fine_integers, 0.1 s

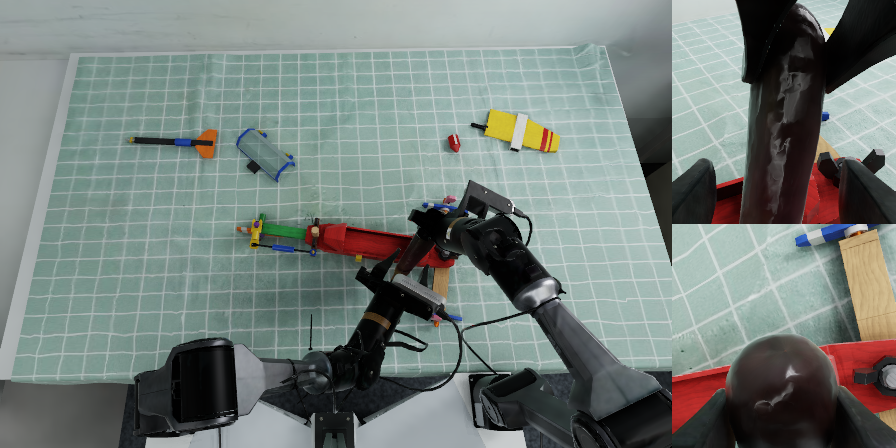R 288 -186 155, 41 13 -90, -35 -89 -29, 39. L 228 -142 135, 82 -50 -28, -53 -85 -2, 51. Camera 6 0 928, 36 -1 -93, -2 -100 0
28827,-18600,15533,-27987,6112,-5665,3863,22809,-14180,13527,22031,-6438,16529,5130

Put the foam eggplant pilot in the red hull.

28827,-18600,15533,-27987,6112,-5665,3592,23140,-14873,14084,21804,-6427,16644,5132
